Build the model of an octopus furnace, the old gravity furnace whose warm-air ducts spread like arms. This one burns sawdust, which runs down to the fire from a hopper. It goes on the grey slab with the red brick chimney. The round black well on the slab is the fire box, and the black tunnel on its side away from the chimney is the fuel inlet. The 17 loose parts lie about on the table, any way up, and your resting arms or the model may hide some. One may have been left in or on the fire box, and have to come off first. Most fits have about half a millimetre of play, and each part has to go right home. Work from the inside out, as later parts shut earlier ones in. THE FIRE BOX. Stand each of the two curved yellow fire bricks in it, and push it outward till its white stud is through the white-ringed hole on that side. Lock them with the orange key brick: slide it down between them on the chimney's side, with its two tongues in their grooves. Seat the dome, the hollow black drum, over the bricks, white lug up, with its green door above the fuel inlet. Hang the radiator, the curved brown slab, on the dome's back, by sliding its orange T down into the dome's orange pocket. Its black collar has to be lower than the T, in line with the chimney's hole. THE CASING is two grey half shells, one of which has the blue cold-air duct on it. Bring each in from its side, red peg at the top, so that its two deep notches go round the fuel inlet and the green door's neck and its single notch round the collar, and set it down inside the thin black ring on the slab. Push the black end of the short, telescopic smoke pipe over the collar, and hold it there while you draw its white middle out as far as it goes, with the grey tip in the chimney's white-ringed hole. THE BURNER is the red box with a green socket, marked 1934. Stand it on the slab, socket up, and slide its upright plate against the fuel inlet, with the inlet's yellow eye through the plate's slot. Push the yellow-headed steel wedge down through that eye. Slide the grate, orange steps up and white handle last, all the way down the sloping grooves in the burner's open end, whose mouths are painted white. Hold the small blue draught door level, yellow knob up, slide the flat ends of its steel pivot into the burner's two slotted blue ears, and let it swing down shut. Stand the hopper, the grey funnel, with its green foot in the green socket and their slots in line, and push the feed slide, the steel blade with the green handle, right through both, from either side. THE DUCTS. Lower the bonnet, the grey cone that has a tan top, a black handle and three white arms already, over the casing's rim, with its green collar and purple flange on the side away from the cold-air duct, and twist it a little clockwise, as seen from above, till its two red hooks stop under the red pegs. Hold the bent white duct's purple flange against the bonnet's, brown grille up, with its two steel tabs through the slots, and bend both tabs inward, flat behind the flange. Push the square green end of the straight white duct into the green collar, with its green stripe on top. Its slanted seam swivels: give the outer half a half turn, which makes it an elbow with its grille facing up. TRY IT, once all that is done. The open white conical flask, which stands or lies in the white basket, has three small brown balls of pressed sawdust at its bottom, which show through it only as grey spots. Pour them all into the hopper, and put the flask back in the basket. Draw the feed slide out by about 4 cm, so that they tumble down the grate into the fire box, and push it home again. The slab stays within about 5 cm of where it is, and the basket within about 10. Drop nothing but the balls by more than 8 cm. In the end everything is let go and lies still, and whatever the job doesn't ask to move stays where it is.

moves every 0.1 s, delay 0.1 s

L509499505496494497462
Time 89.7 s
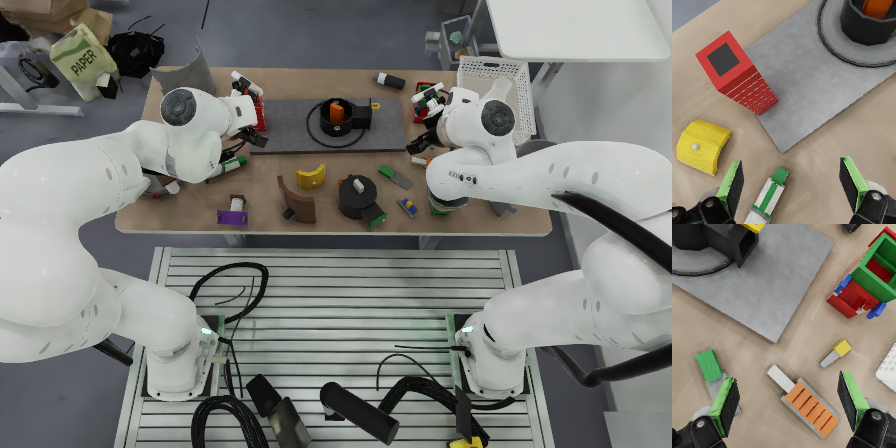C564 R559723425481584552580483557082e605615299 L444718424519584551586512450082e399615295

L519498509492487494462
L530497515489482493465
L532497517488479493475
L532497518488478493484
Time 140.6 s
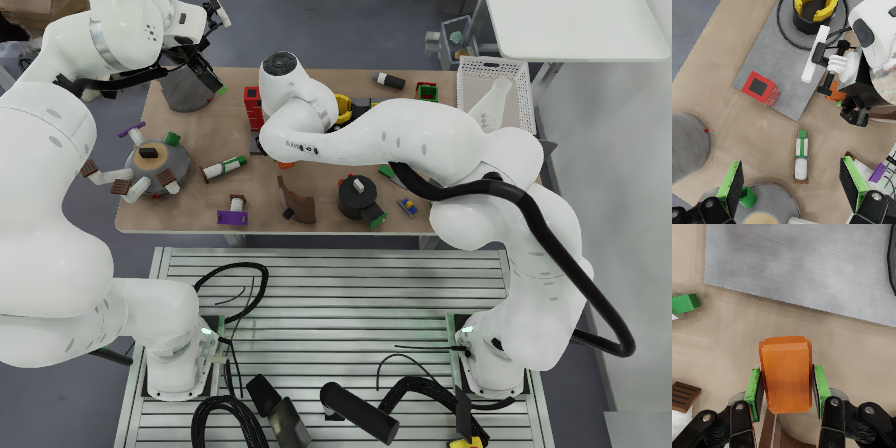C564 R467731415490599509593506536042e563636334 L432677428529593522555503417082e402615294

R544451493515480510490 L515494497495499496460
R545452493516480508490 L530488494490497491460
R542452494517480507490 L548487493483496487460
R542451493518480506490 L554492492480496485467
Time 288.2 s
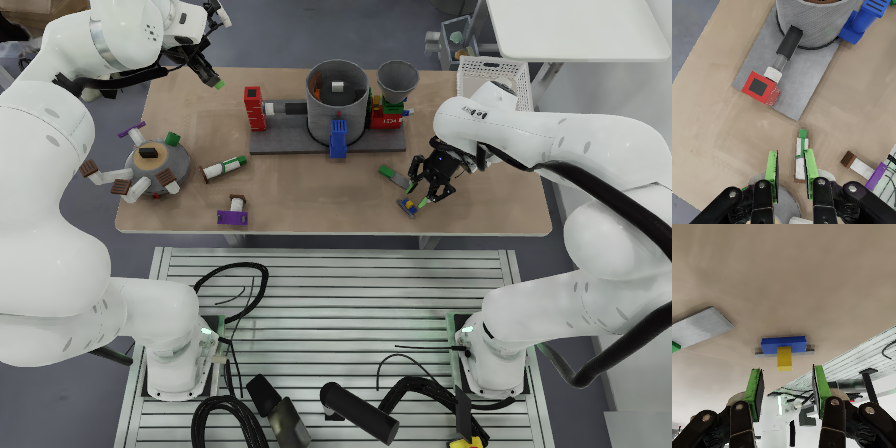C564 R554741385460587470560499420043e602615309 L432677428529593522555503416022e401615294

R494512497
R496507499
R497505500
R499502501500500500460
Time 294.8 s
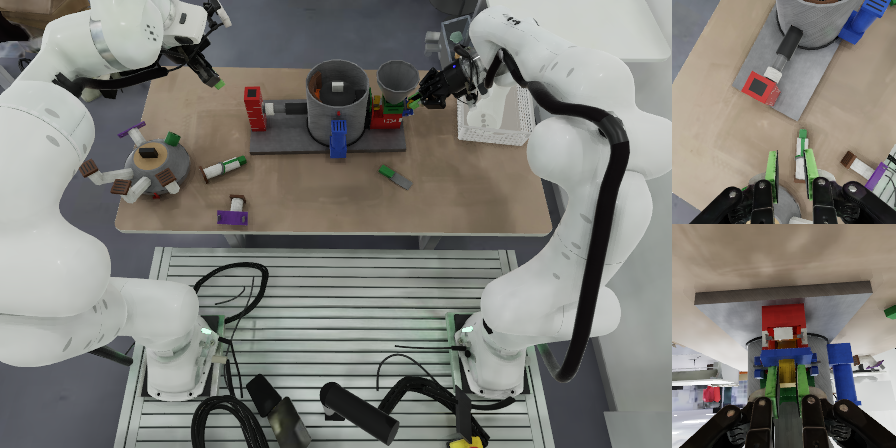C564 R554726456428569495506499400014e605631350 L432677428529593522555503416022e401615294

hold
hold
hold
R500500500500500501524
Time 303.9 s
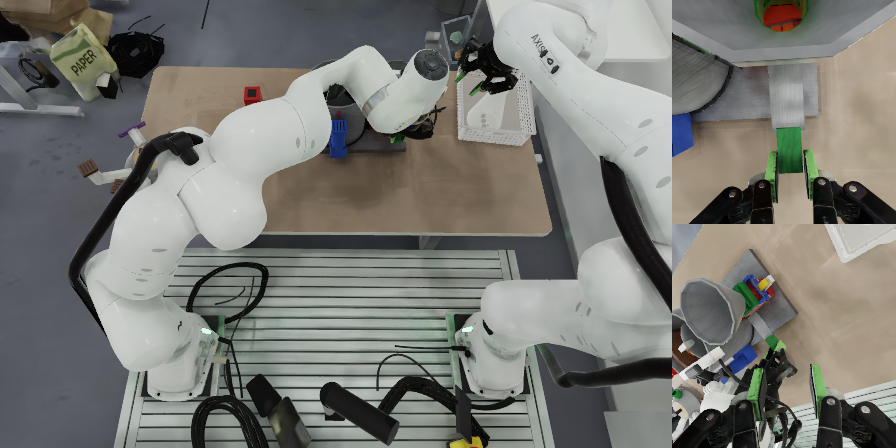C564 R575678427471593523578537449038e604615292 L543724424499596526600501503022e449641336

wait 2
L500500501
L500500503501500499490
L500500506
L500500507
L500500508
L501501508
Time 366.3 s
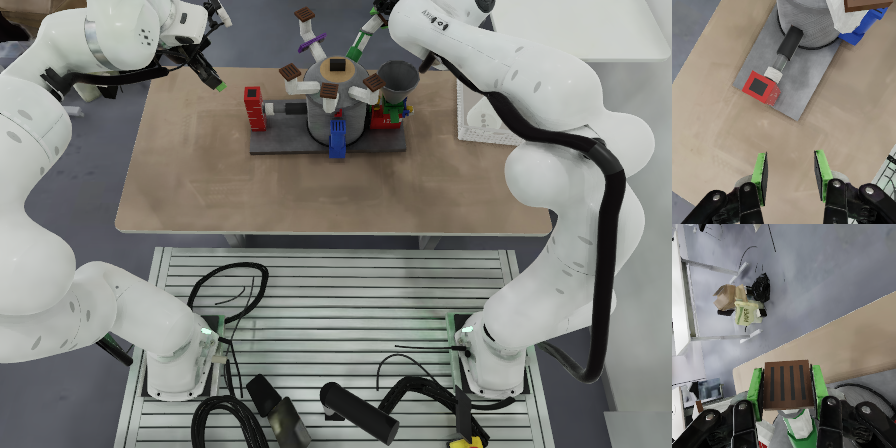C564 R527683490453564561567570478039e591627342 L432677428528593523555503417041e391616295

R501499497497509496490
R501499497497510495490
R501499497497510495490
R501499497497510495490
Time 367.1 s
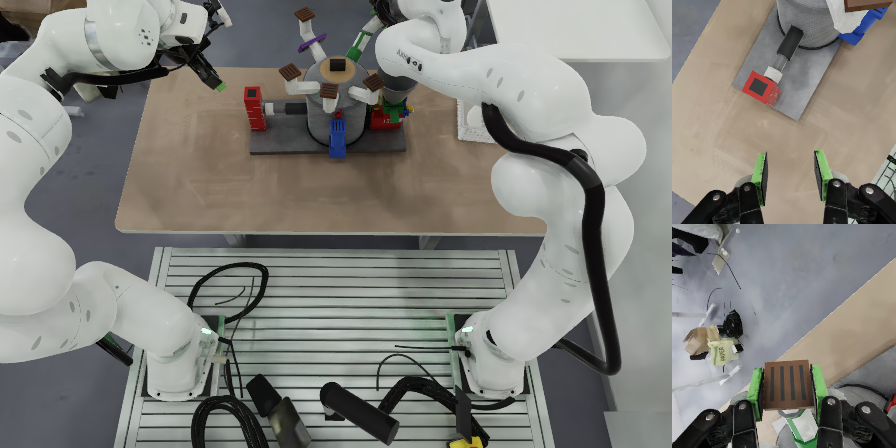C564 R528683488480574565566559454039e585627339 L432677428528593523555503417041e391616295

R500499497496512494490
R499499497496512494490
R500499497495512495490
R499499497495512494490
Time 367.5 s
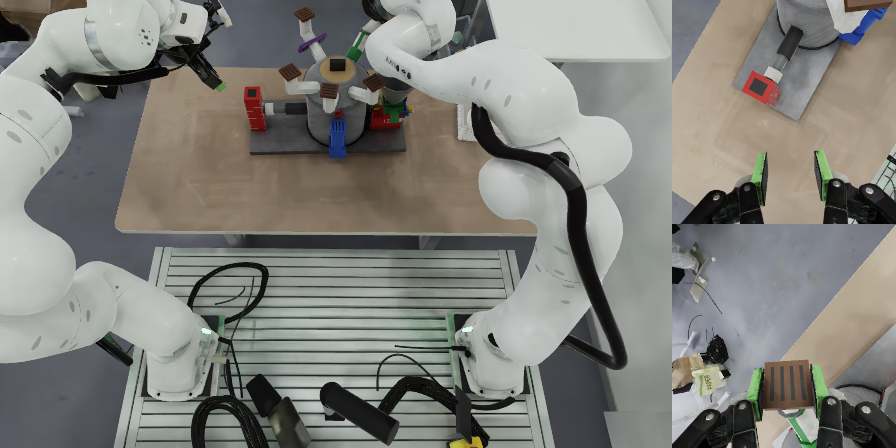C564 R529682487497578562562551440039e581628339 L432677428528593523555503417041e391616295

R499499498497510495490
R499499498498508496490
R500500499499503499490
hold
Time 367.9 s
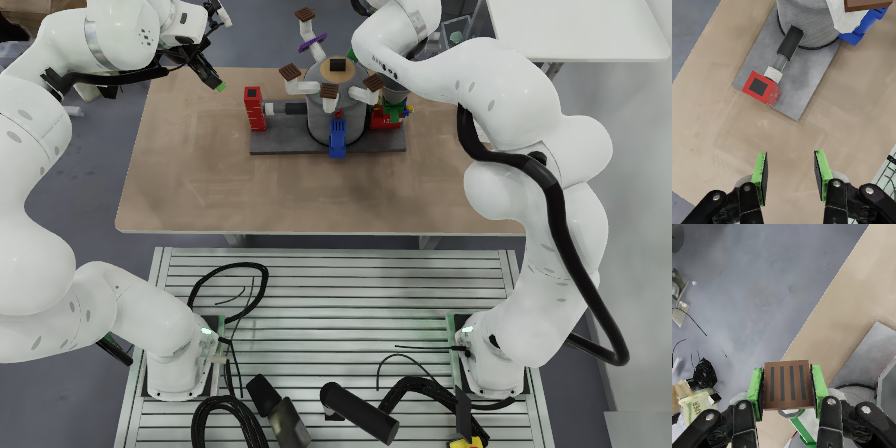C564 R529682486509580559557544431039e577631341 L432677428528593523555503417041e391616295

hold
hold
R499501500500500501532
R499501500500500501532
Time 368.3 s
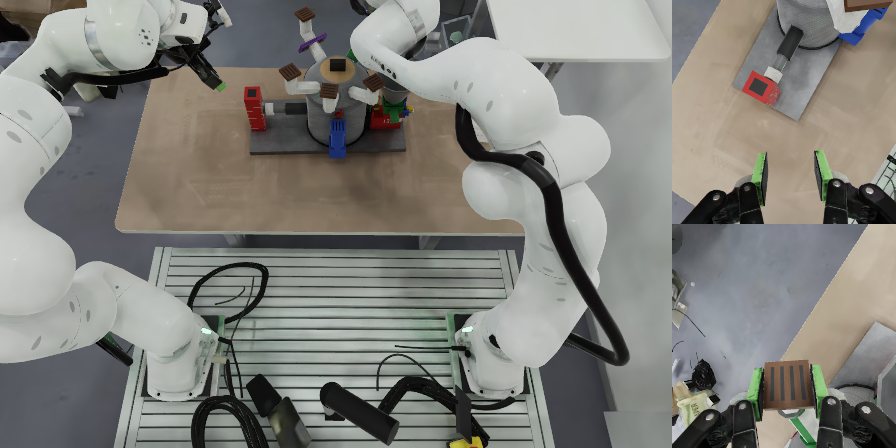C564 R529682486510580559557544430039e576631341 L432677428528593523555503417041e391616295

R499500500500500500532
R500498500500500500523
R506487497500500500514
R511478494500500500505
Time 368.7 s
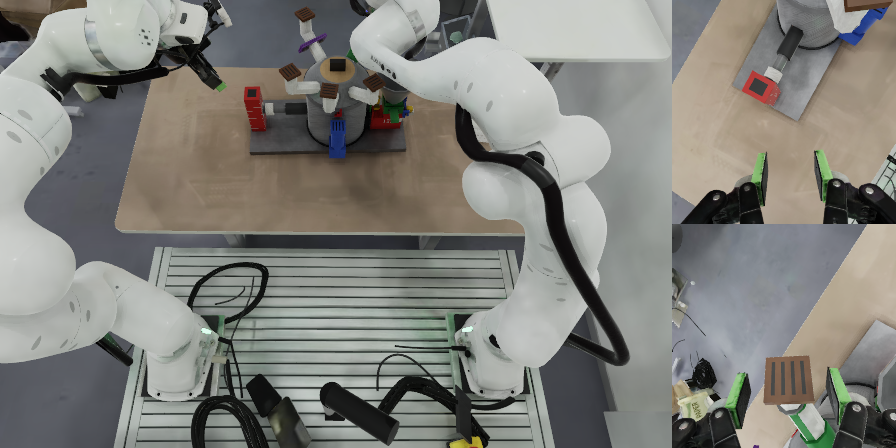C564 R528681486509580559557544430068e577631340 L432677428528593523555503417041e391616295

R515470491501493501500
R515473490501486502500
R511486493502481504500
R507496496503479504500
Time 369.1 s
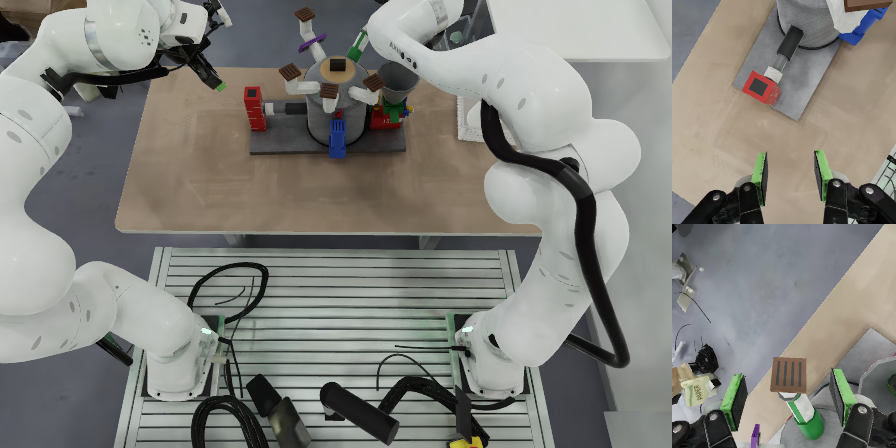C564 R534670483500580560565546439071e584626336 L432677428528593523555503417041e391616295

R501504498504479503492
R502503498504480503492
R501501498504482503495
R501501499505484503500
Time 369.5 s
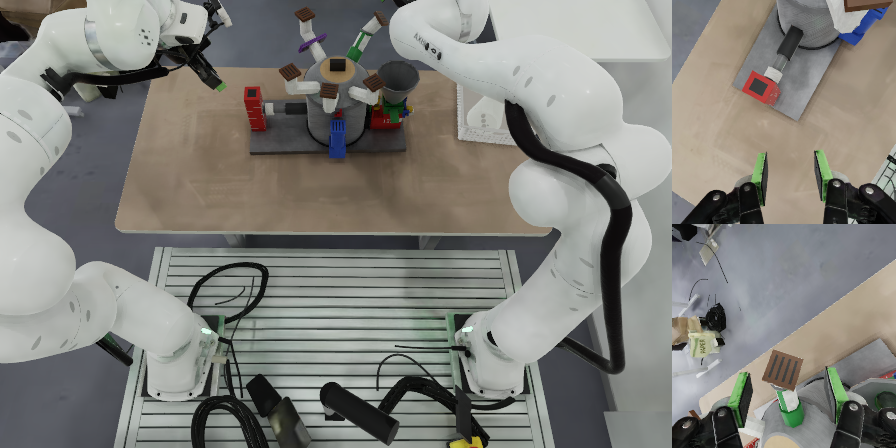C564 R536670482479576561578551463062e590622332 L432677428528593523555503417041e391616295

R501503499505485503500
R500502498505485503500
R501501499505486503500
R501501499506487503500
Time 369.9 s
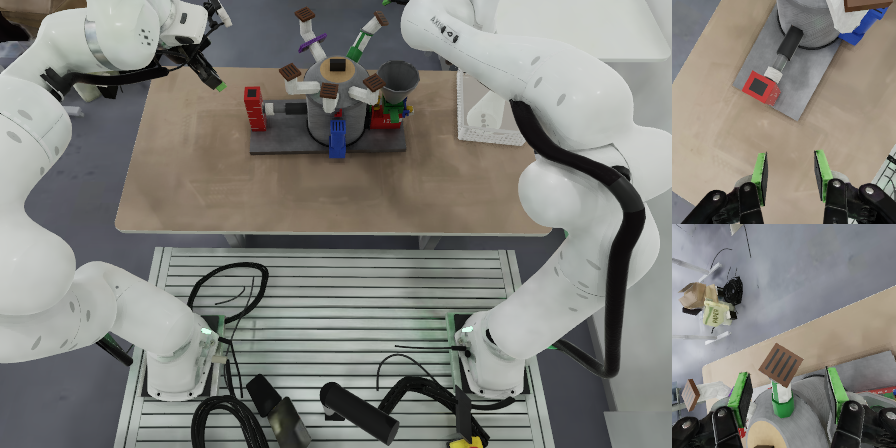C564 R536671482463571560582556484062e593621331 L432677428528593523555503417041e391616295

R500503499507487503500
R501502499507487503500
R500502500507487503500
R500502499507487503500
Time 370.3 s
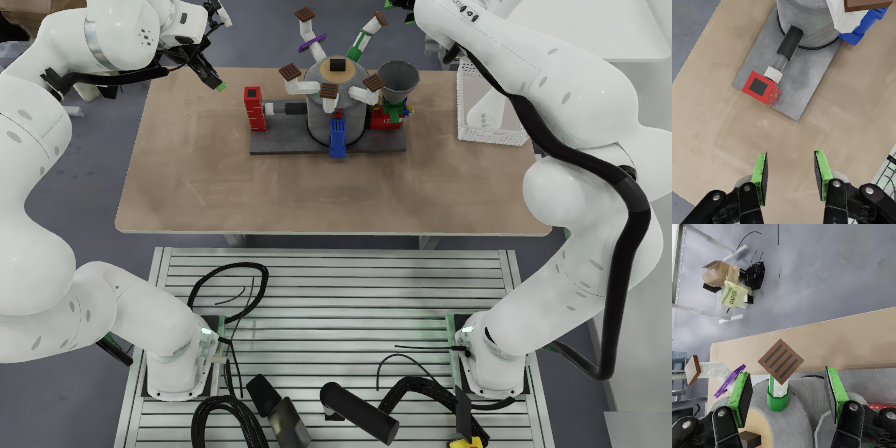C564 R537672481450564558581559505062e595621331 L432677428528593523555503417041e391616295

R500503500508487503500
R501503500508487503500
R501503500510486504500
R501502500511485504500
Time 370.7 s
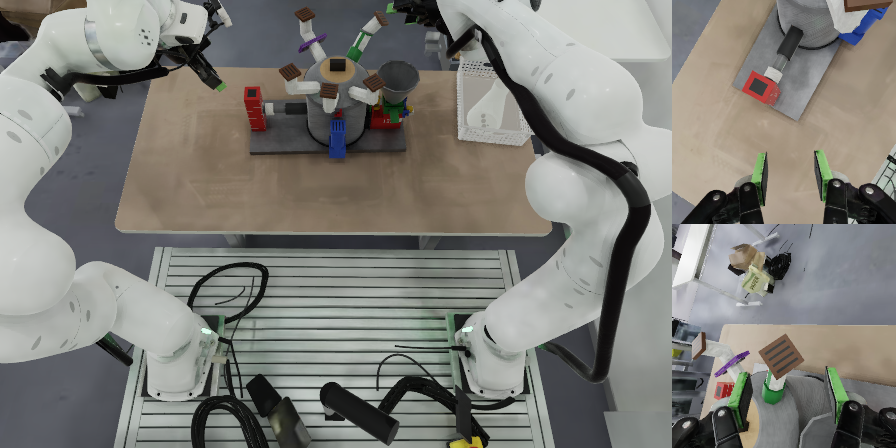C564 R537674481437555554575560527062e596621332 L432677428528593523555503417041e391616295

R500503501512485505500
R500503501513484505500
R500503501516483506500
R501504501517483506500
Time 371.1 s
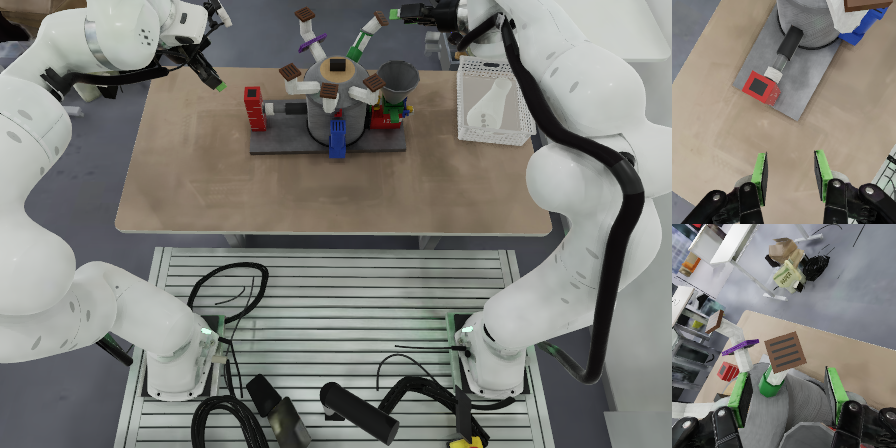C564 R538675480422541546562557554062e598623336 L432677428528593523555503417041e391616295

R496504504513488506500
R490504506508492504500
R490502505504497501500
R496500502
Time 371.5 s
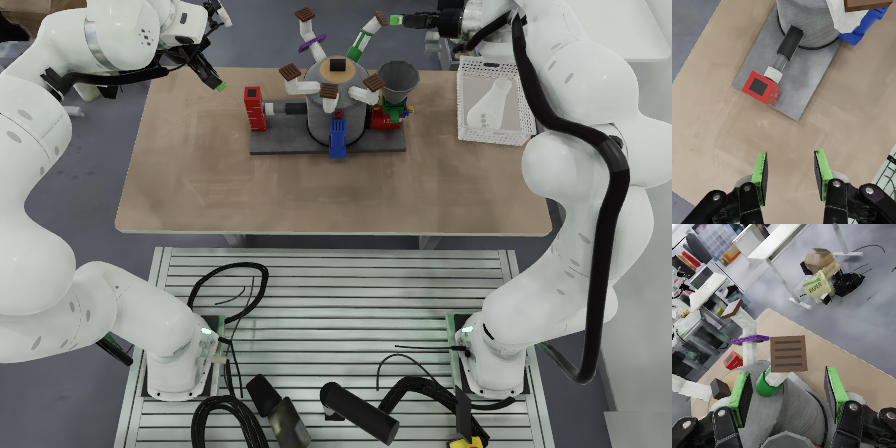C564 R536677481412529539548550572062e599626341 L432677428528593523555503417041e391616295

R501498501
hold
hold
hold
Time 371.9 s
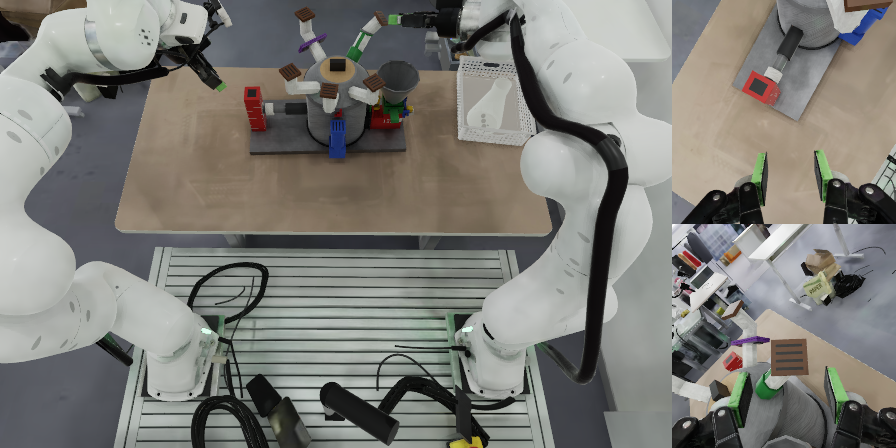C564 R535677482412529539548550572062e599626342 L432677428528593523555503417041e391616295

R494503504499500502500
R488506507498501502500
R484507510
R484505510
R488502507
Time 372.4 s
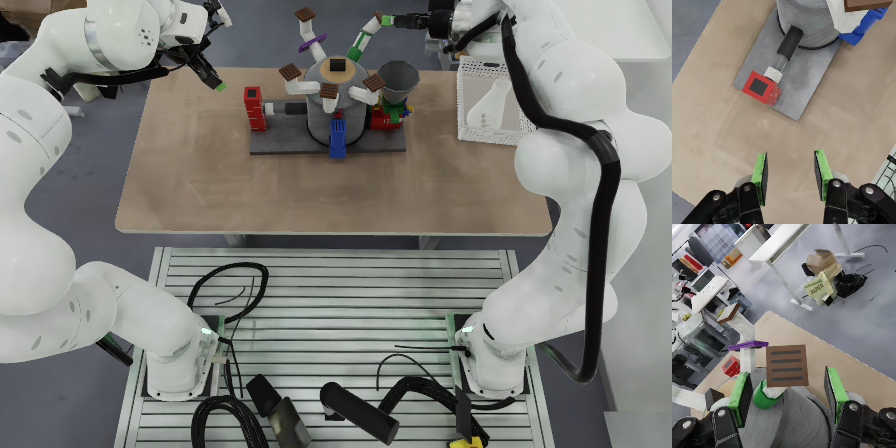C564 R531679484412528539548552571062e597628345 L432677428528593523555503417041e391616295

R491503506
R495501504
R496500503
R498500502500500500460
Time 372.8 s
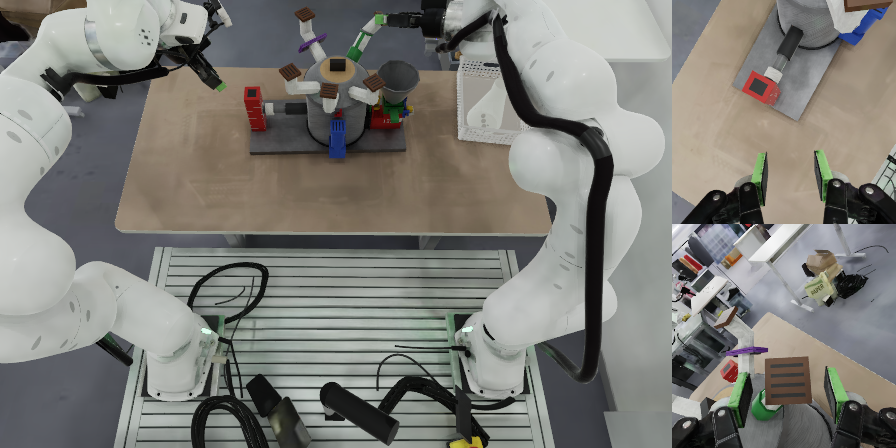C564 R527680485412528539548552571062e596629347 L432677428528593523555503417041e391616295

R499500501500500500460
R499500501500500500460
R499500501500500500460
R500500501500500500461
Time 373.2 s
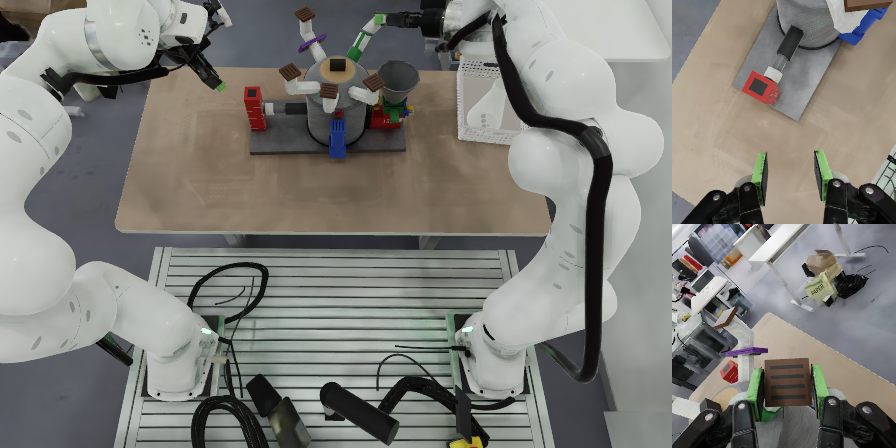C564 R527680486412528539548552571039e596629347 L432677428528593523555503417041e391616295

R500500501500500500462
R500500501500500500462
R499500500499502499462
R499500499498505498490
